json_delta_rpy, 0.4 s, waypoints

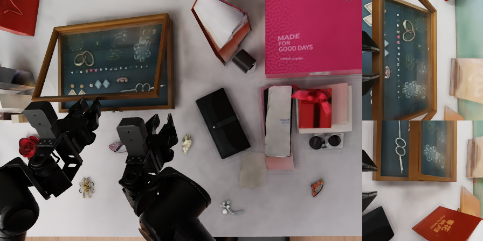R 293 42 116, 64 2 -77, 4 -100 0, 28. L 332 222 156, 69 2 -73, 3 -100 0, 30. Camera 309 -216 876, -2 27 -96, 1 -96 -27

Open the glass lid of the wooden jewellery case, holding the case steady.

{"right": {"position": {"x": -0.1, "y": 0.0, "z": 0.1}, "rotation": {"roll": 0.1, "pitch": 0.1, "yaw": -0.1}}, "left": {"position": {"x": 8.3, "y": 2.3, "z": 12.0}, "rotation": {"roll": 0.1, "pitch": -1.6, "yaw": 0.6}, "grip": 0.00}}
